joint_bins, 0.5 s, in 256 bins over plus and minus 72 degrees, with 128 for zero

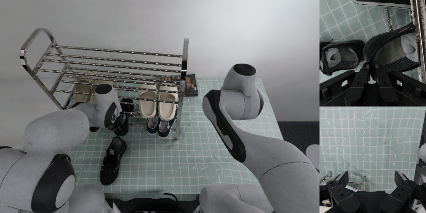R joints 0 -40 -1 -149 0 110 44, 339 -307 333, 1 0 -100, -100 0 -1, 85. L joints 11 -11 -27 -151 -8 140 -121, 401 192 166, -1 0 -100, 92 -40 -1, 7. Camera -84 -36 1091, 55 0 -83, -2 -100 -1

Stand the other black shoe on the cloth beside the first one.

128 128 128 128 128 128 128 255 127 128 127 130 128 123 123 0
